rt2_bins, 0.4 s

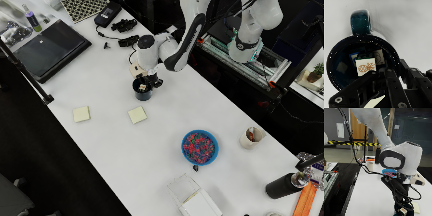R 528 -220 86, 0 0 -100, -37 93 0, 16. Camera 1008 279 1188, -35 -30 -89, -66 75 0

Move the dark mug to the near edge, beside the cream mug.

0 120 161 159 128 128 105 255
